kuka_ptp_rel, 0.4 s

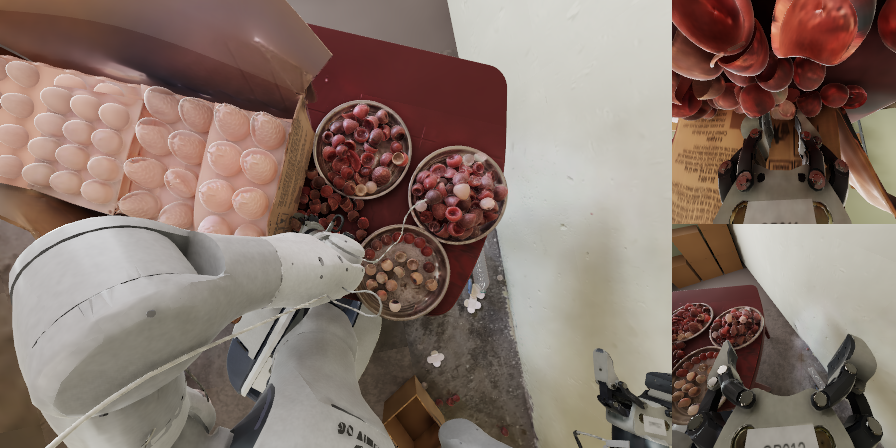R joints -80 -58 121 -130 -35 -8 79, 456 -350 297, 92 25 -29, 25 -97 -2, 126. L joints 150 75 -119 -116 -6 -5 -59, 310 269 38, -1 48 -88, -99 -10 -5, 30. Camera 389 200 704, -3 -2 -100, 53 -85 0

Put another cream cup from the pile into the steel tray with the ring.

L: PTP_REL {A1 -0.75, A2 0.00, A3 -0.38, A4 -0.31, A5 -0.49, A6 -0.31, A7 -0.33}
L: GRIP(23.8)
